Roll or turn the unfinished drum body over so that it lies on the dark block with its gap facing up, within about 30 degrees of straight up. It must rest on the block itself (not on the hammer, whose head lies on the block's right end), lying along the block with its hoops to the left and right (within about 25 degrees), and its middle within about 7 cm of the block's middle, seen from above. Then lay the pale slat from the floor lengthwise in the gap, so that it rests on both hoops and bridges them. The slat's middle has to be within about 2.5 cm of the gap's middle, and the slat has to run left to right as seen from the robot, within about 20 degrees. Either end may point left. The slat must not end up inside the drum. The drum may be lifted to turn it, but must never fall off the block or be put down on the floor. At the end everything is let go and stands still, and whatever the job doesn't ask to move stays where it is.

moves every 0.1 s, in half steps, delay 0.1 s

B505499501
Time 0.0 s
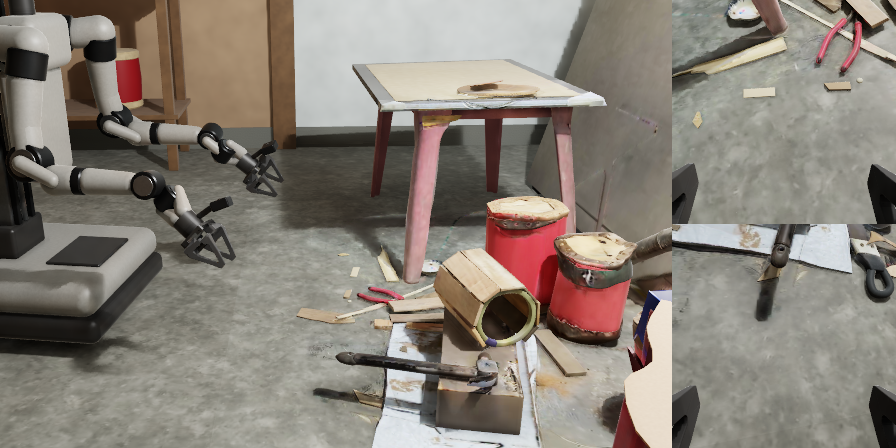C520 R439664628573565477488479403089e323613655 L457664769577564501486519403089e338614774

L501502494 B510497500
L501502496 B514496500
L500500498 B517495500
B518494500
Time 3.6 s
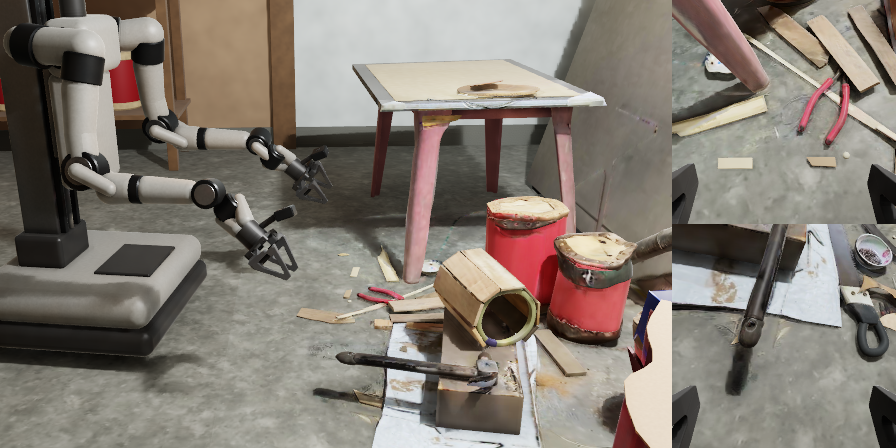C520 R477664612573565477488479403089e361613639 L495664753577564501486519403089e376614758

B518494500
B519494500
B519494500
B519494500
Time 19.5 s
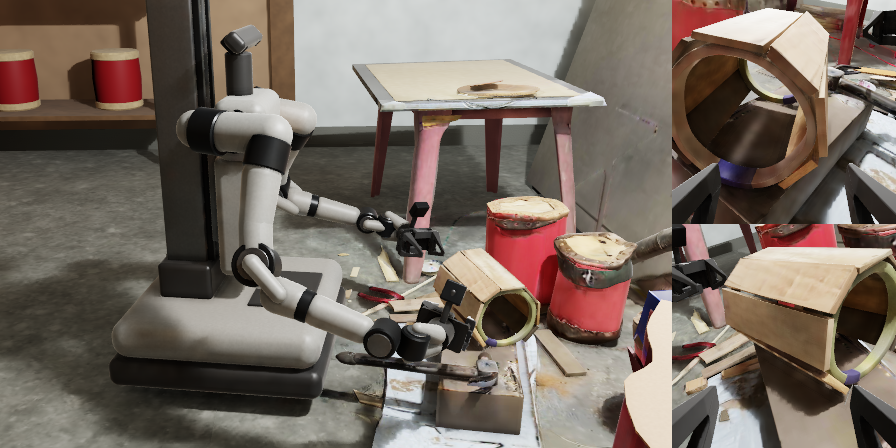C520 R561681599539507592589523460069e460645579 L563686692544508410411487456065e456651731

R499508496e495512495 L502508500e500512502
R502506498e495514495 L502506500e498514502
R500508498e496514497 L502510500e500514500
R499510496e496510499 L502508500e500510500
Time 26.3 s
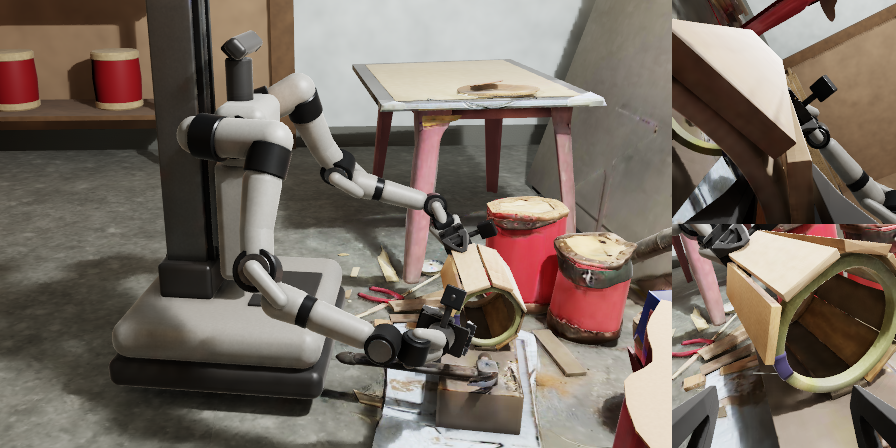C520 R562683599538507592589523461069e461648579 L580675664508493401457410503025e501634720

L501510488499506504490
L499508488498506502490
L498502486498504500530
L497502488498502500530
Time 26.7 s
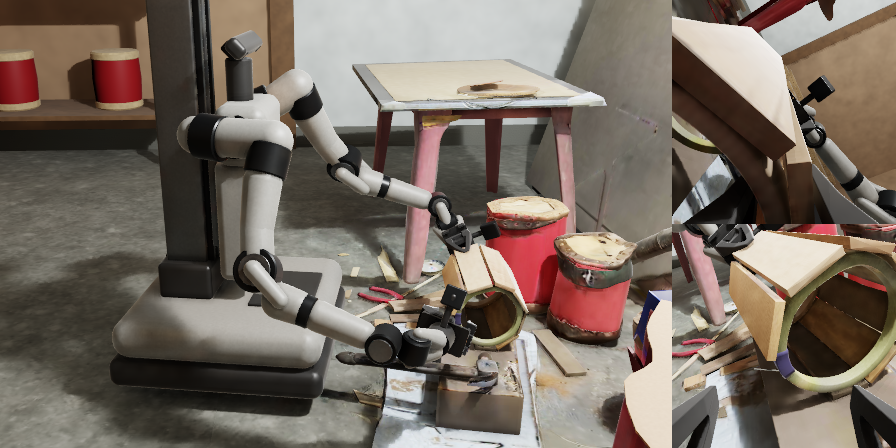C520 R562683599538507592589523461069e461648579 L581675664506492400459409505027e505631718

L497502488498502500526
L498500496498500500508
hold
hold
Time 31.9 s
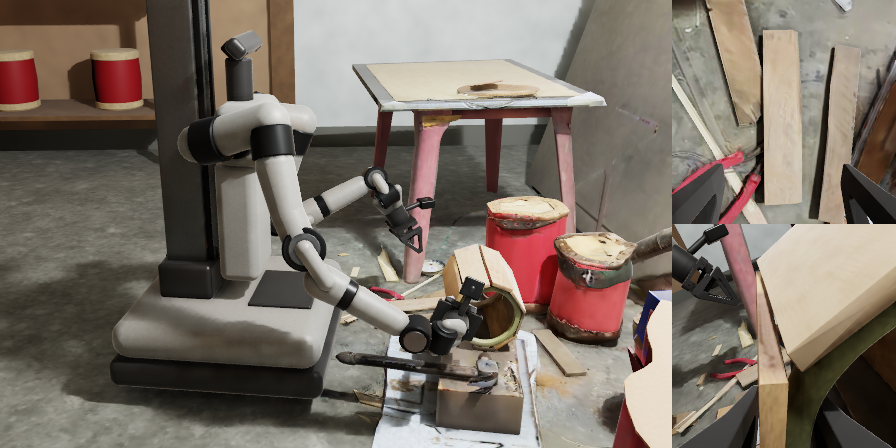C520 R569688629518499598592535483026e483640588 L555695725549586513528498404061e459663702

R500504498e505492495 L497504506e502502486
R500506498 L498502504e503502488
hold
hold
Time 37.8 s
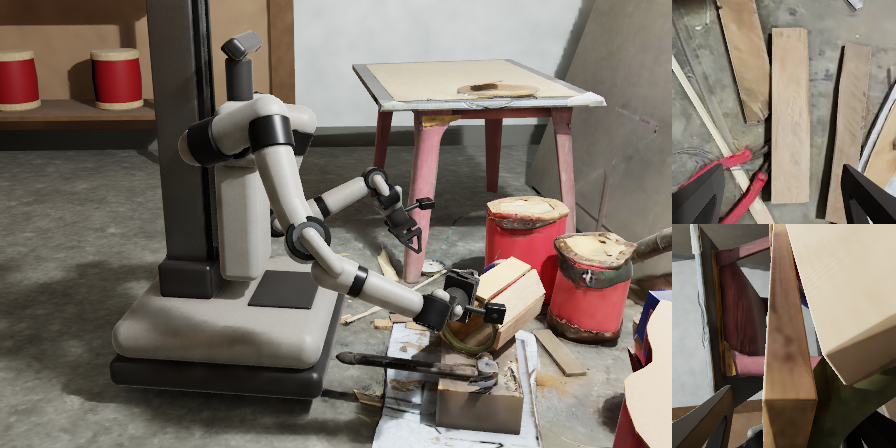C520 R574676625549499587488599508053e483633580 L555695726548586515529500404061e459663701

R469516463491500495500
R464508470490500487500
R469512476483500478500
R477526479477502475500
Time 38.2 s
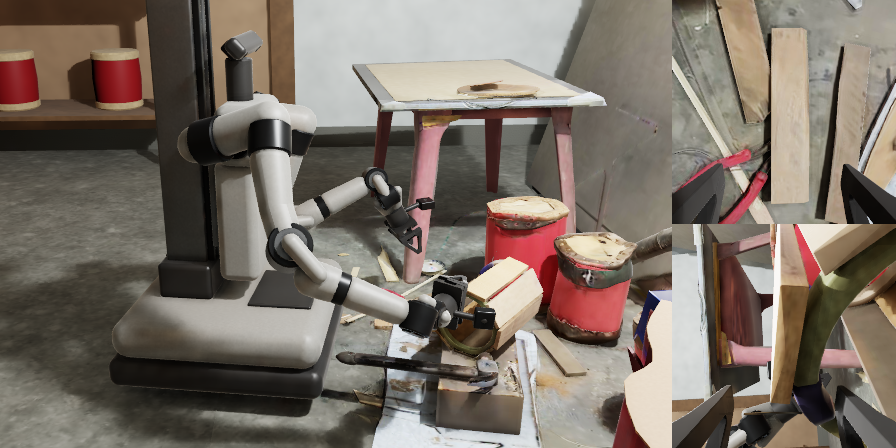C520 R568677619549500587496600502053e474634574 L555695726548586515529500404061e459663701

R483522494474500471500
R486514500476500471500
R484516500476500471500
R483522494474500471500
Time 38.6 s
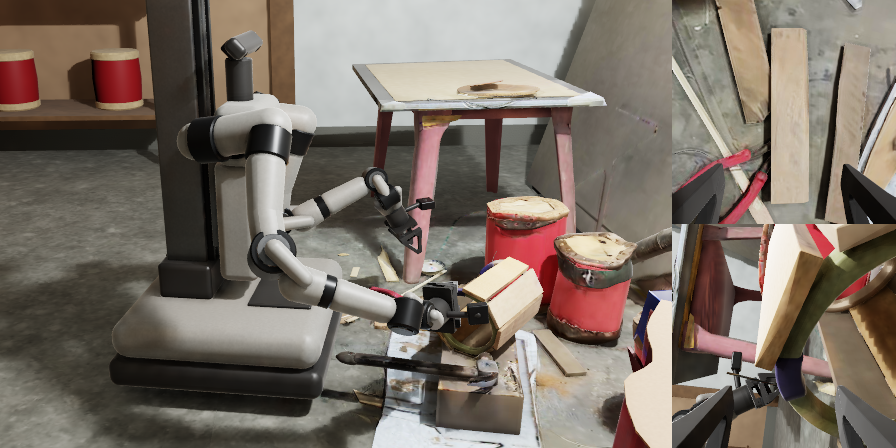C520 R565680619550504586518597485053e466636570 L555695726548586515529500404061e459663701

R482522498476500471500
R484520498476500471500e463518497
R484520500476500471500e464518499
R487518494476502471500
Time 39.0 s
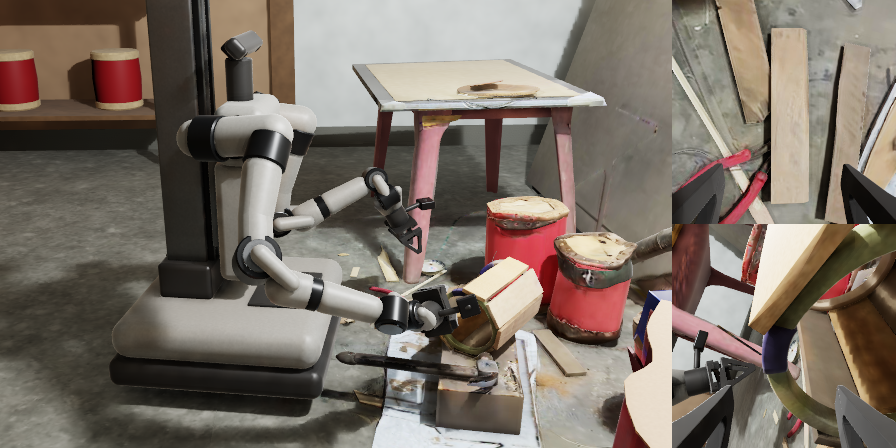C520 R562683620551507586535589472053e461638569 L555695726548586515529500404061e459663701

R489514493476502469505
R489514493476500469505
R487516496476500469500
R487514494474500469500
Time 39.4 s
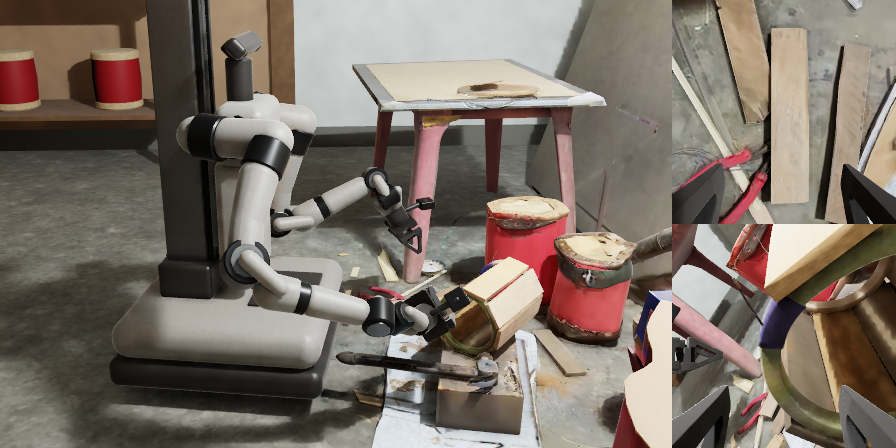C520 R560686620554510584554572456057e454640569 L555695726548586515529500404061e459663701

R487514496476500469500
R489516495476502469500
R487516496476502471500
R487516496474502471500
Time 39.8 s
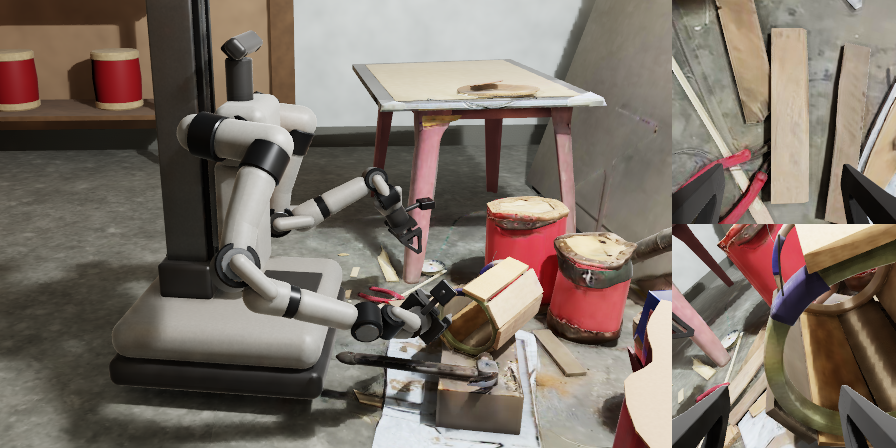C520 R558688620556510582567553448057e450642569 L555695726548586515529500404061e459663701

R491516493474502469500
R491514495474502469500
R491516493476502471500
R491514493476502471500
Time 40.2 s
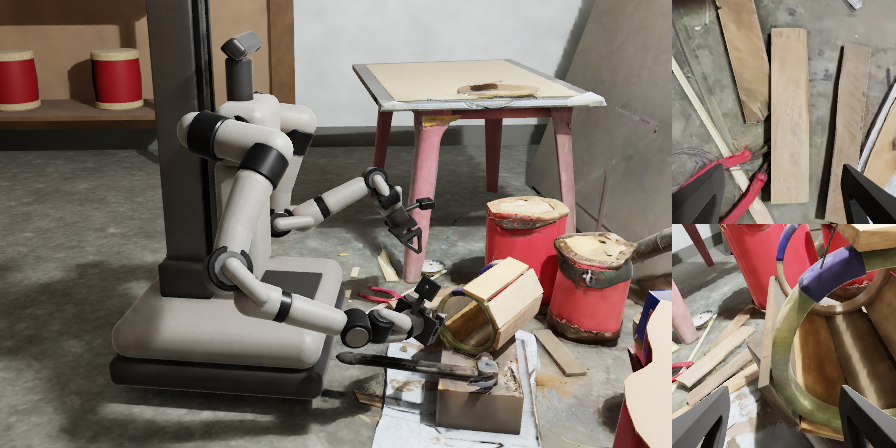C520 R555690621559512580575528441057e447644570 L555695726548586515529500404061e459663701

R499508492486502482500
R499514490486504484505
R497512490481502476505
R497512492484502482500
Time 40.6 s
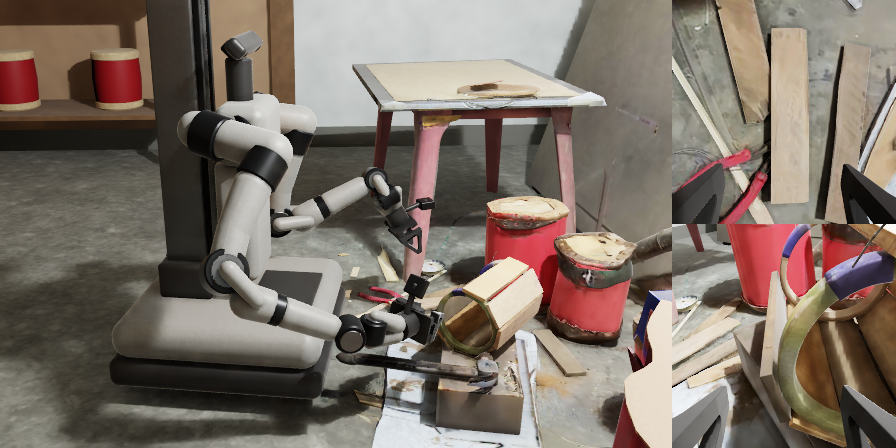C520 R553691621561511579579506438060e445646572 L555695726548586515529500404061e459663701

R495516491484504482500
R497512488479504474500
R497514490484502482500
R499510492493502493500
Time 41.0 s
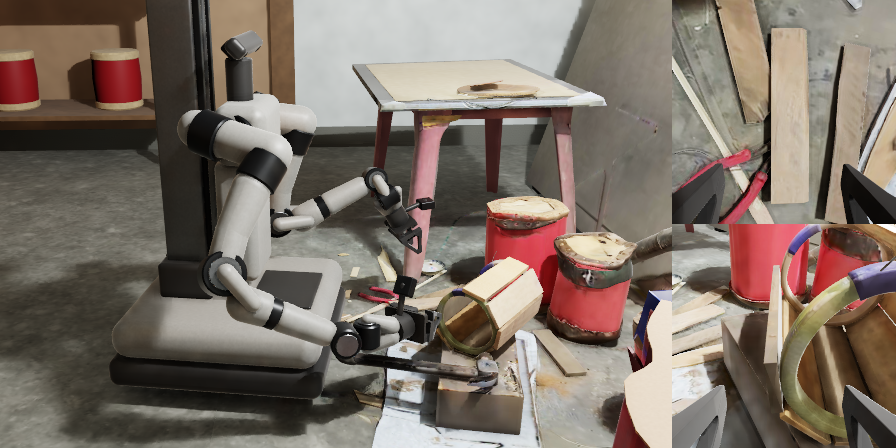C520 R551693621563512577578490438061e443647574 L555695726548586515529500404061e459663701

R505504489e497508508
R507502489
R503504494
R499504496
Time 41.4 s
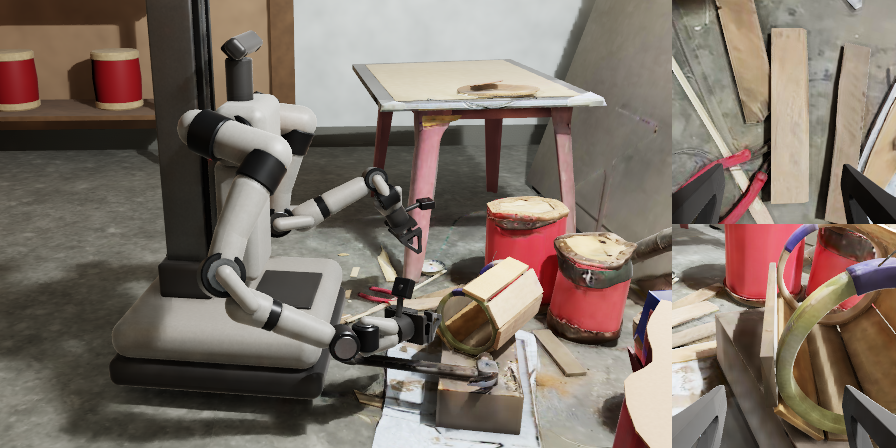C520 R552693620564511576577488437061e443648575 L555695726548586515529500404061e459663701

R501504496
R501504496
R502502498
hold
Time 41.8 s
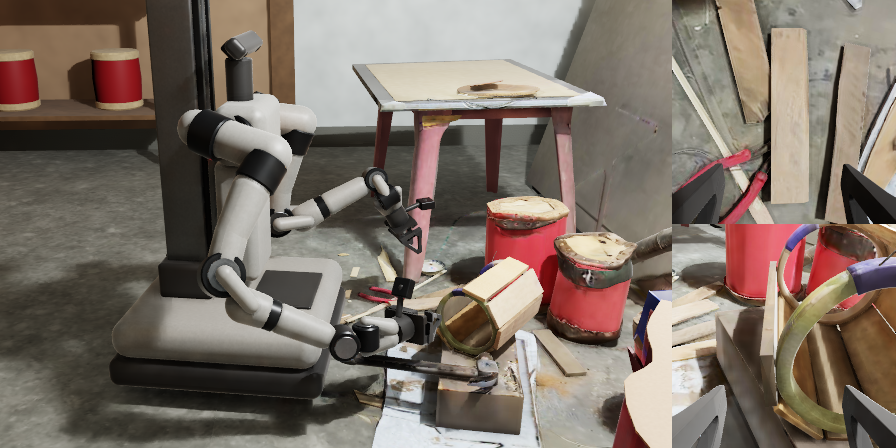C520 R552693620564511576577487437061e443649576 L555695726548586515529500404061e459663701

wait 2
R515516520
R530532543500502498500
R530526545
R539502550
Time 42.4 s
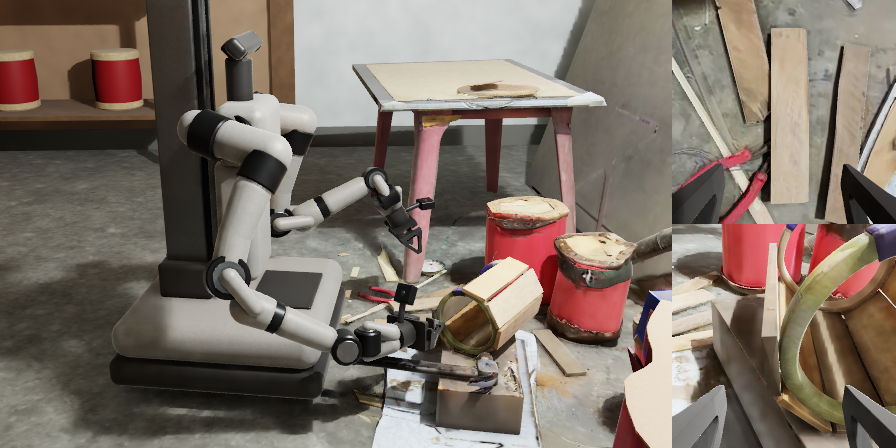C520 R554699624565513575576488437061e446651580 L555695726548586515529500404061e459663701

R548496548
R544496543
R531496538
R516500516500500500460
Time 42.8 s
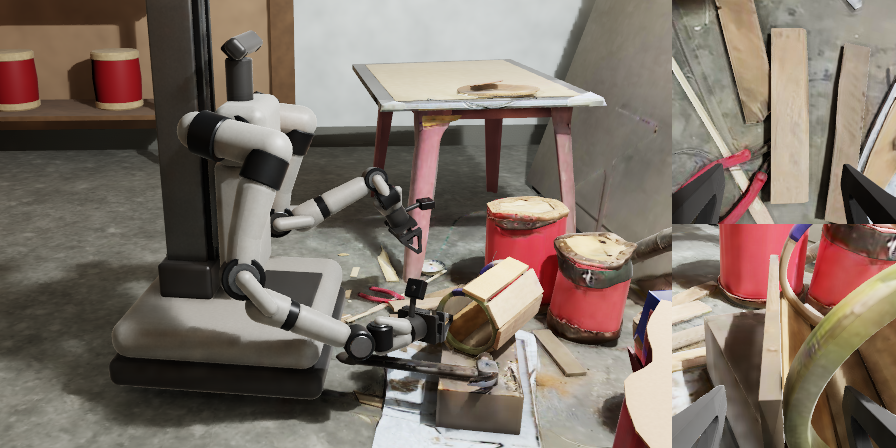C520 R562699633564510576576487437061e452654586 L555695726548586515529500404061e459663701

R506502503498500500460
R502500502498500500460
R502500502500500500473
R502502500500500500475
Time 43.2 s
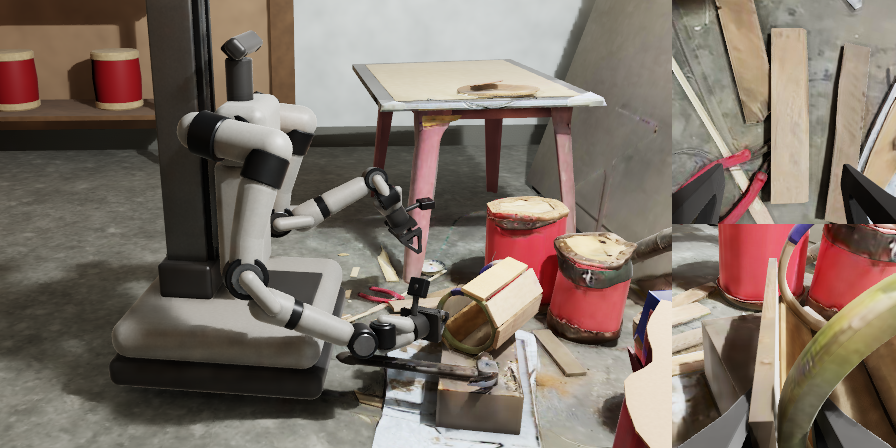C520 R562699634564511576576486437027e453654587 L555695726548586515529500404061e459663701

R502500502500500500475
R502500502500500500475
R503480508502496504490
R504460516505492505490
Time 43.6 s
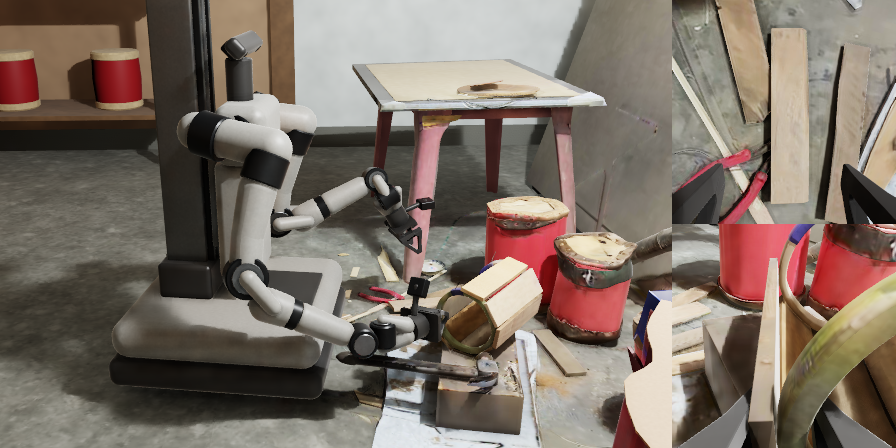C520 R562699634564512576577487437026e453654586 L555695726548586515529500404061e459663701

R503444508510484513490
R500434502516476518490
R501436494519474520490
R505438491519476522490
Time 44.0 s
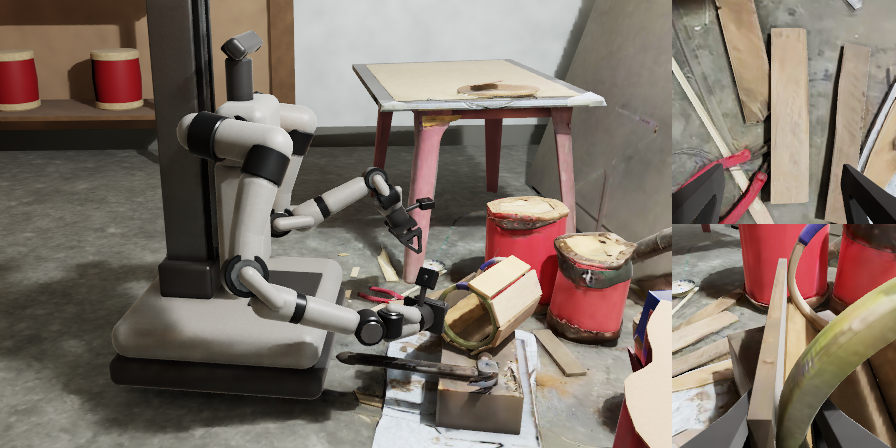C520 R561693633554515583583503445026e454650580 L555695726548586515529500404061e459663701

R509442493519476524490
R511444491517474522490
R515452488515476522490
R516458484515478524490
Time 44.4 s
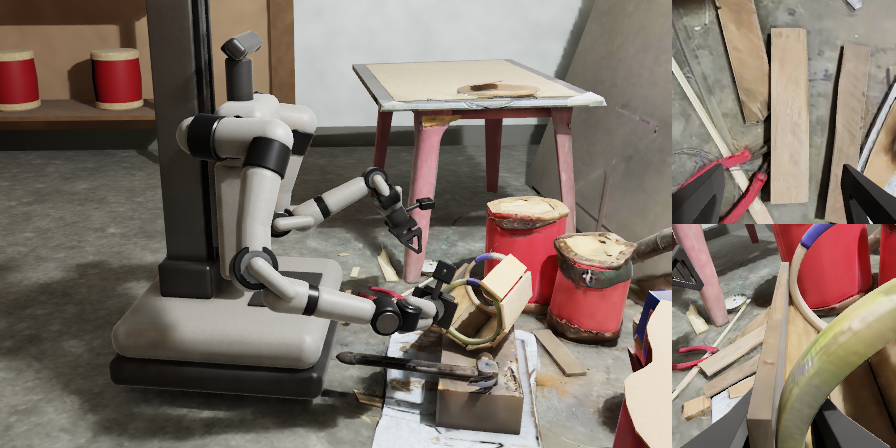C520 R562685631535515592588530462026e461643575 L555695726548586515529500404061e459663701

R518462486515478526490
R519466490513478527490
R521470493513478527490
R520476496514478529490
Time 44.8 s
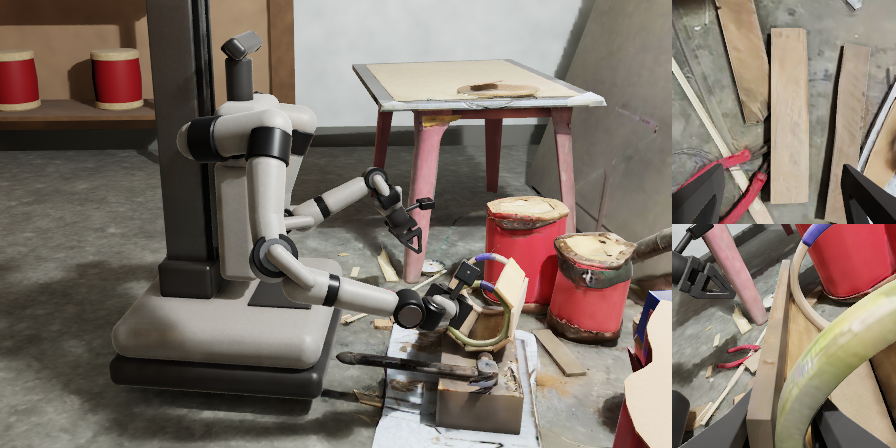C520 R565682626519514597583551477026e471637575 L555695726548586515529500404061e459663701

R517488504510484517490
R511494511505490505490
R503502512504492503490
R501508510504494503490
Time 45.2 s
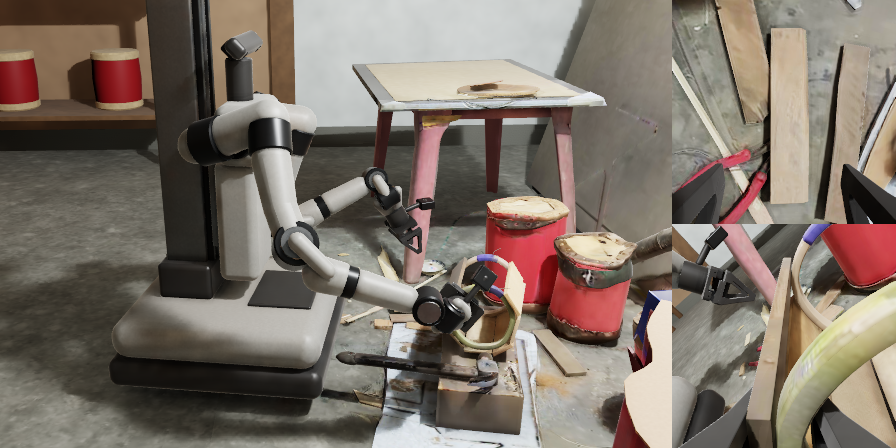C520 R567682625513511599578560483026e480634578 L555695726548586515529500404061e459663701

R501510508504494503490
R501514508503494506490
R499512510502494504490
R496508513502496500529
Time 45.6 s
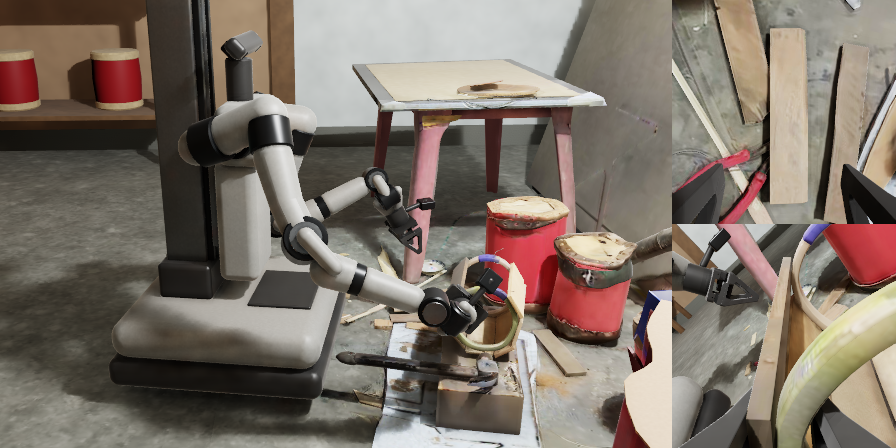C520 R569682624510510599577562486026e484632580 L555695725548586515529500404061e460663701

R493510511502498500529
R493508511502498500526
R495504509502498500507
R495504507
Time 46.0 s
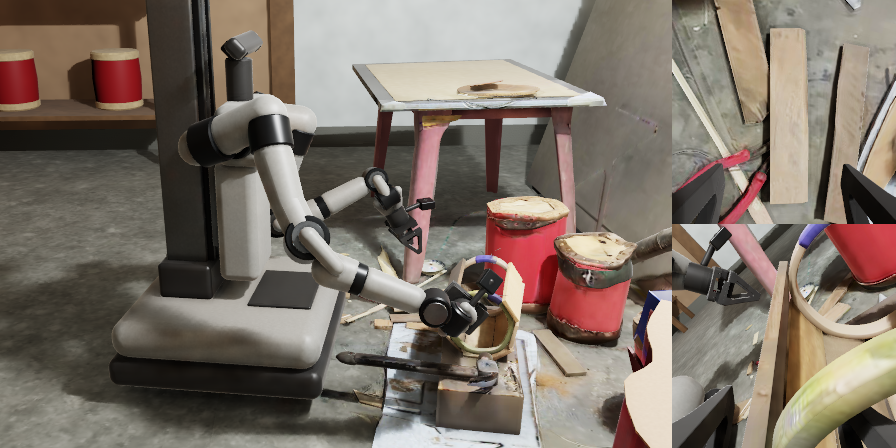C520 R568682625509510599577562487053e484632581 L555695725548586515529500404061e460663701

R497506504
R497504504
hold
hold
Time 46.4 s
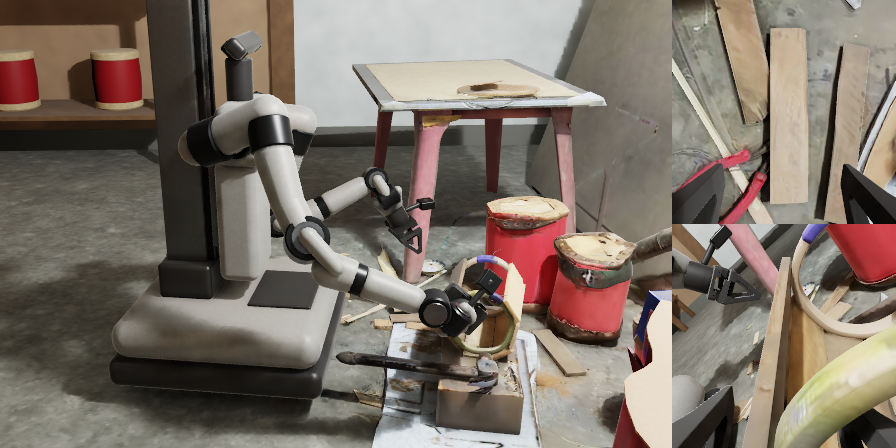C520 R568683626509510599577563487053e484633581 L555695726548586515529500404061e459663701

hold
hold
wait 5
R492502471 L502530500500500500505
R484502442 L504558499498500502505
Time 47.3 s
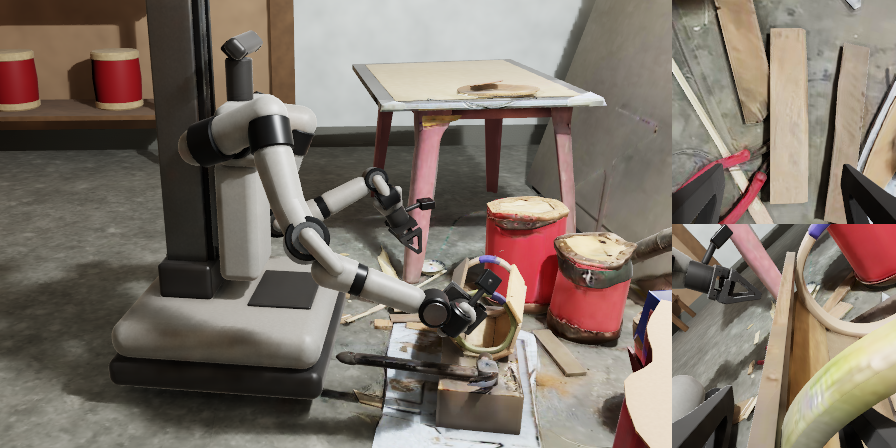C520 R568683626508509599577562488053e484633581 L555695726549586515529500404061e459663701

R482504426 L502574498
R490500425495506495500 L498576498e498504484
R496494436492506487500 L504576498501500504500e503504475
R499492448494506487500 L501570494
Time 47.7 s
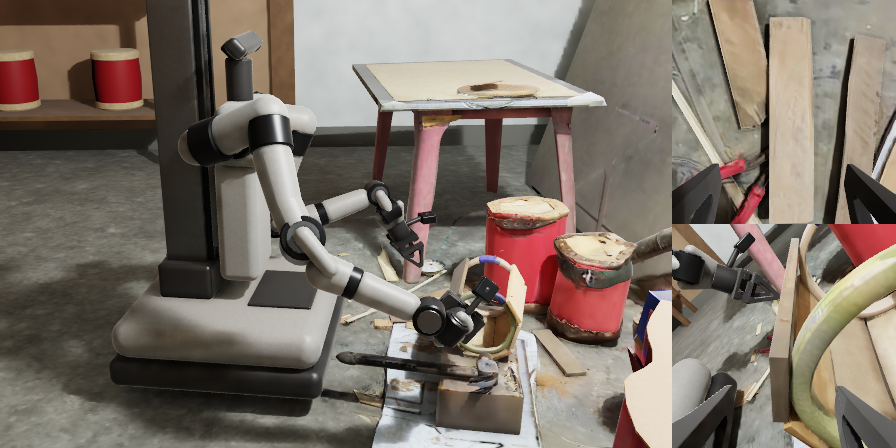C520 R564683613508512599579559486053e481631577 L556710726547587515529501404064e459664700

R502488455494508483500 L503568492497500504500
R503484461491508477500e476490471 L505570495
R505486463491510479500e480488472 L503568494
R505488457489510479500 L507564493498500502500e519500477
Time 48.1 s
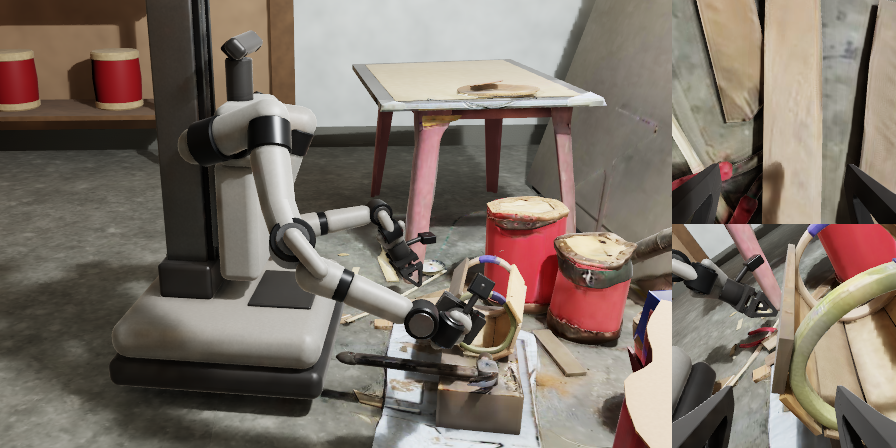C520 R564681607514514598585549481053e477631573 L556722726544588514530501405064e460664698

R510478454488510471500 L512568497e529498476
R506488467492508481500 L509546493
R503492459492510481500 L506540497
R507484457491512475500 L508544503
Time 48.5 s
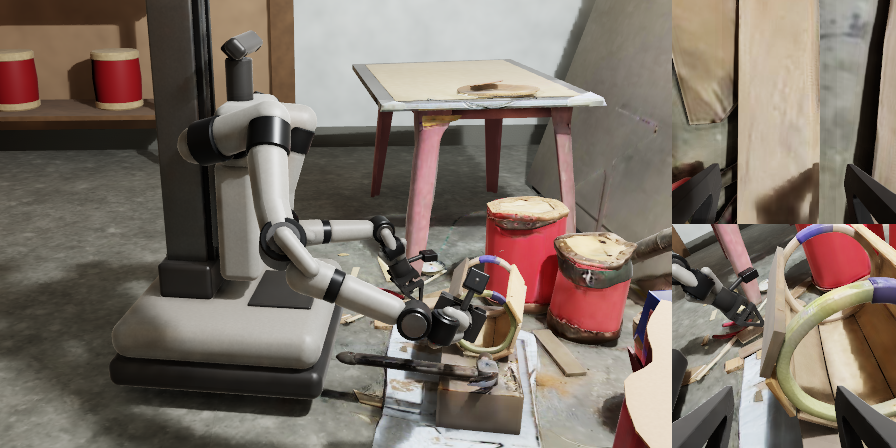C520 R565678601520518596591534475053e473629569 L557733724543589513529500404064e463663695

R508484465494510481500 L504536499
R505486463492508483500 L500522500
R506486465492508481500 L500518502
R508486467491508479500 L502518502
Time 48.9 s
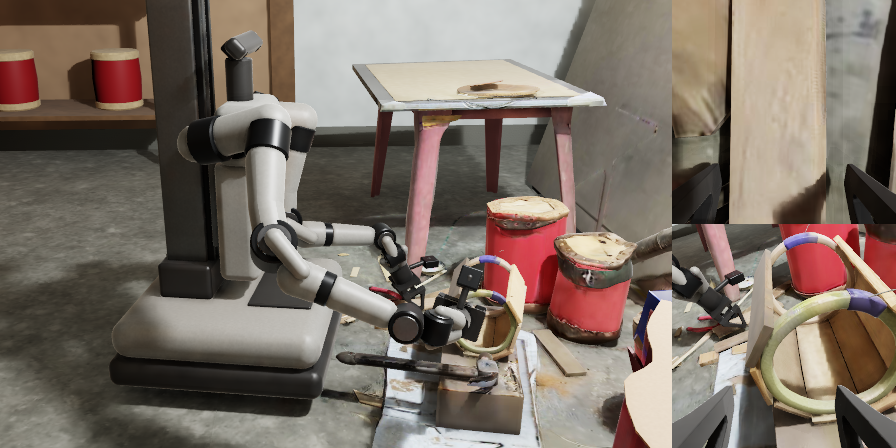C520 R565674595528519594593517469053e469630566 L558739724544589514529500404064e465663695

R505492473495508489500 L500512500e508500487
R503494479497506490500 L500506500500500500471e506500487
R503494479497506490500 L500504498498500500471
R507492477495506489500 L501504494498500500482
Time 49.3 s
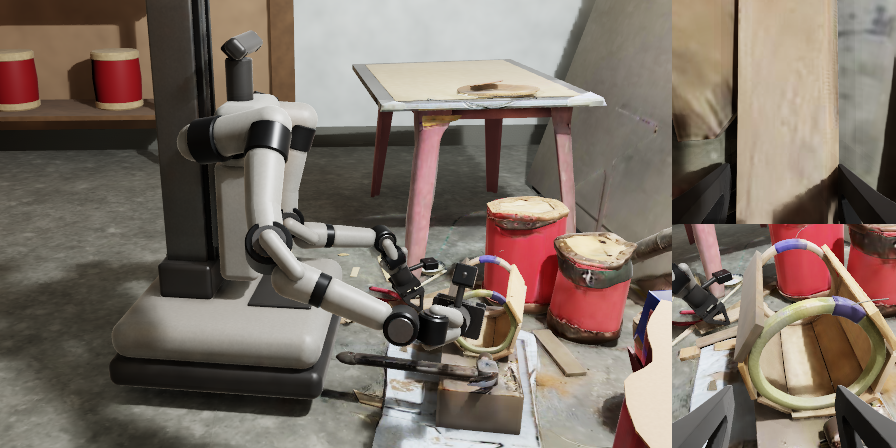C520 R566673592532520593593510466053e467630565 L558740725544589515529501404050e466662694

R505492477495506489500 L501504494498500500490
R505490479497506488500 L501504496498500500490
R505492477495506491500e499492492 L499504496498500500490
R506494481495504493500e501492494 L499504496
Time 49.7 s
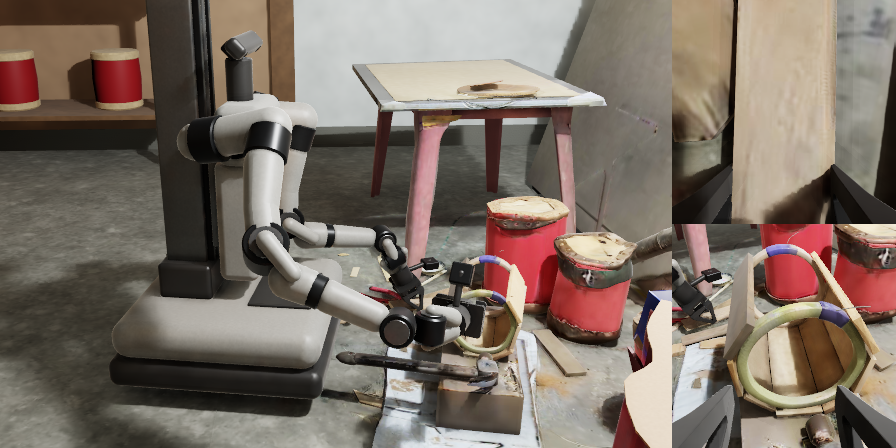C520 R566672589536519591593502463053e466630565 L558740725544589514529501404046e466662694

R504498487 L499504496
R505494491 L499504496
R507494491 L500504498
R505494493 L500504498
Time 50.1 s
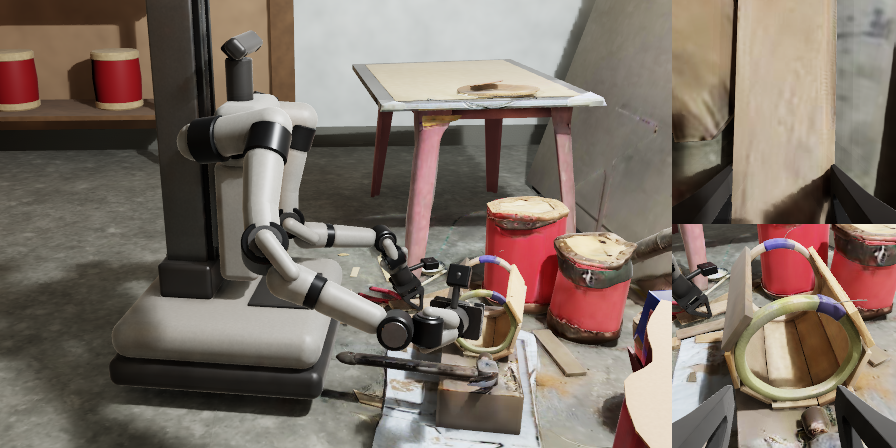C520 R566672588537520591593501462053e466630564 L558740725544589514530501404046e466662694

R505494493 L500504498
R505496493
R503498496 L498504498
R501500496
hold
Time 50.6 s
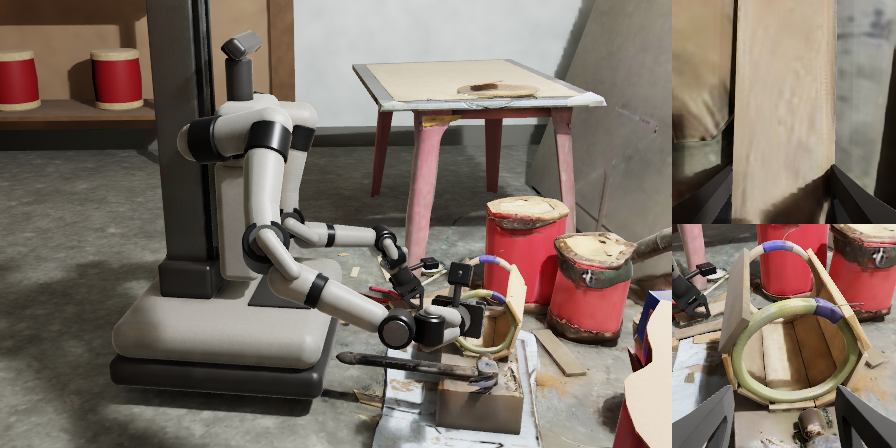C520 R566672587537520591593500463053e466629564 L558740725544589514530501405046e465662694

hold
L496456500
L492412501
L496386500503510496490
L491394495504522498490
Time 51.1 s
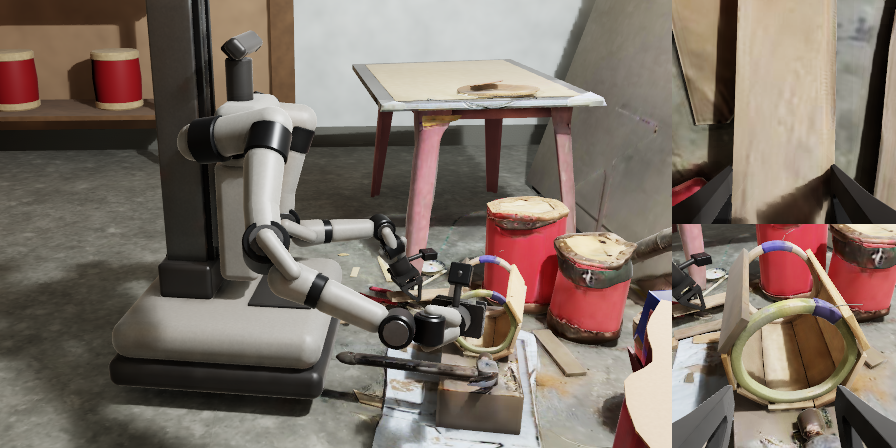C520 R566671587537520591593500462053e466629564 L557727724544589511528498404046e462663696

L489398493504532498490
L483404496506536497490
L485404490506538497490
L489402489506538497490
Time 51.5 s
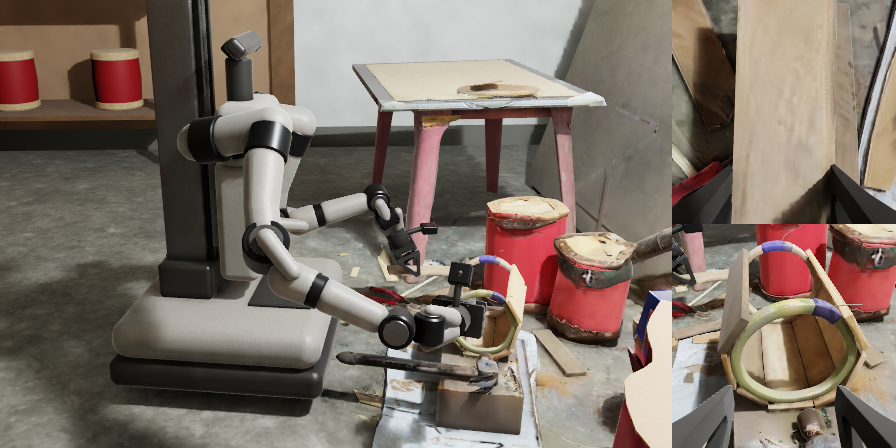C520 R566671587537520591593500462053e466629564 L555707720547588500504497400046e456662708

L491402489505538495490
L490400487505540495490
L492402487505540495490
L497402488507538495490
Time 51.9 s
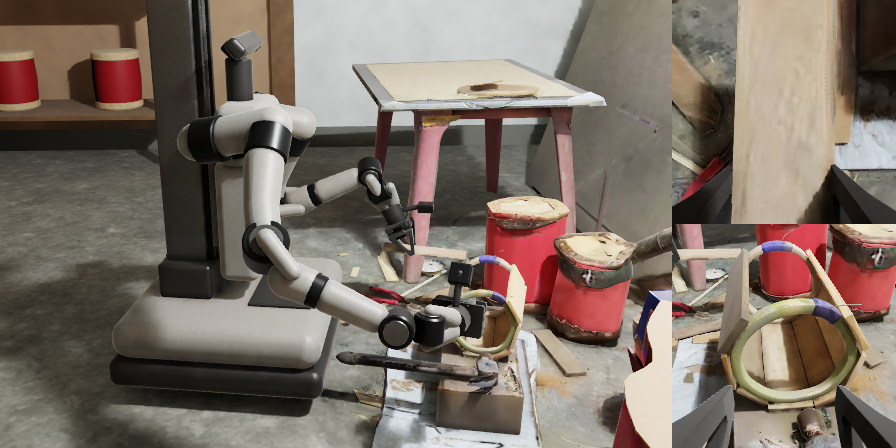C520 R566671587537520591593500462053e466629564 L552691715546588487480496402046e455658724

L503410479507538493490
L509416477509538493490
L516432470507538493490
L524440465507538493490
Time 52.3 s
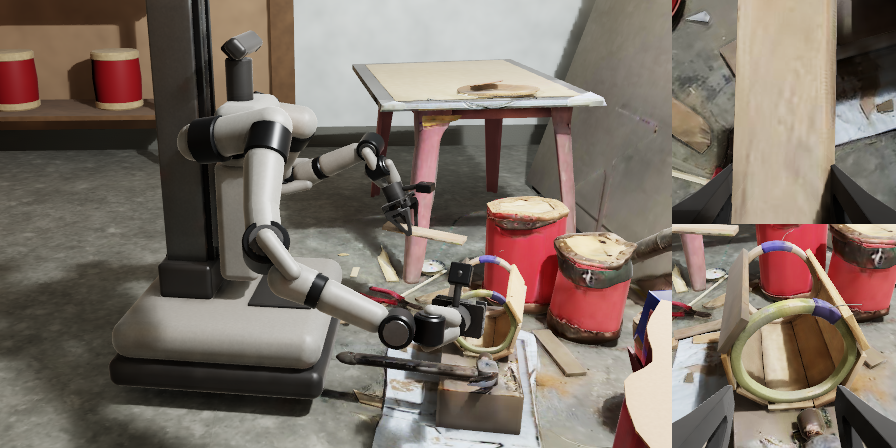C520 R566671587537520591593500462053e466629564 L552674708542587474452497412046e461643744

L527456456505540495490
L526466450504540498490e560396561
L535476455504538498490e567384552
L541480459507538495490
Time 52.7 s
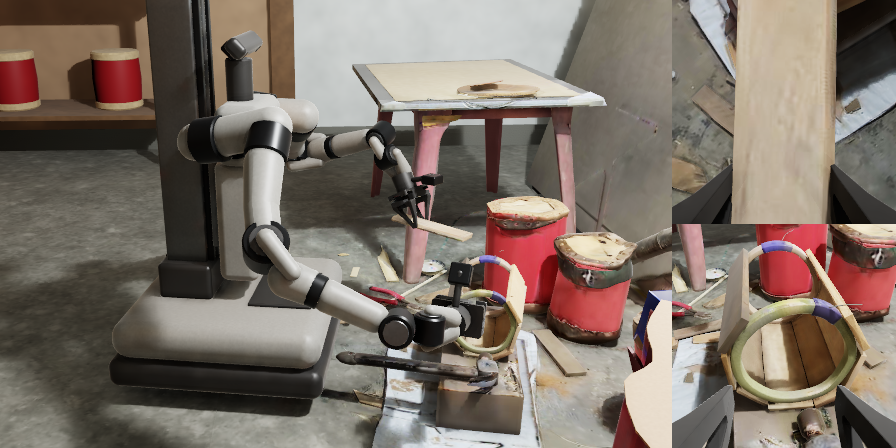C520 R566671587537520591593500462053e466629564 L556668696532587462429495430046e472627753

L547484454507536495490
L550484449505534493490
L544480468503522492490
L543480460501524492490
